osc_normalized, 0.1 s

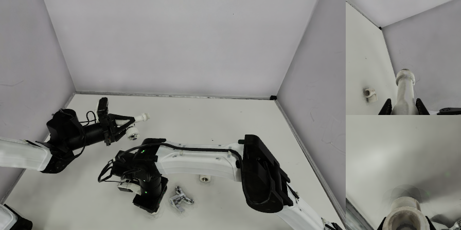R 131 59 46, 1 0 -100, 94 -33 1, 38. L 305 138 228, 49 -87 -1, -30 -18 94, 27. Camera -165 -2 682, 75 1 -66, 3 -100 2

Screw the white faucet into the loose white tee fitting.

[-0.001, -0.001, -0.014, -0.004, 0.000, 0.001, 1.00, -0.001, -0.002, -0.003, 0.000, 0.000, 0.000, 1.00]
